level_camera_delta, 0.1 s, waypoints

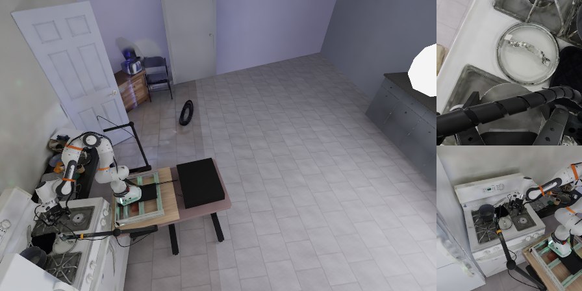R -1171 1625 833, 15 94 -31, -86 -3 -52, 83. Camera 1767, 0 70 71, 100 0 0

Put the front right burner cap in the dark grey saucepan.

R457468395501503497482
